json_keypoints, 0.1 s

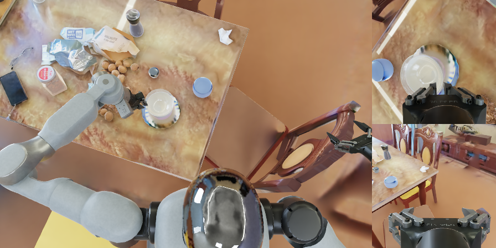R 299 -473 300, 76 29 -58, 37 -93 1, 102. L 462 217 119, 16 -31 -94, -41 84 -35, 16. Camera -12 57 1337, 31 0 -95, -3 -100 0
{"right": {"points": [206.9, -507.7, 369.1, 276.3, -416.0, 299.2, 320.9, -529.3, 300.8]}, "left": {"points": [443.2, 253.8, 231.5, 454.7, 231.8, 112.7, 469.3, 201.3, 125.3]}}

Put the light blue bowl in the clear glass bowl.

{"left": {"points": [470.8, 197.5, 250.0, 475.5, 188.6, 128.2, 494.6, 148.2, 140.7]}}
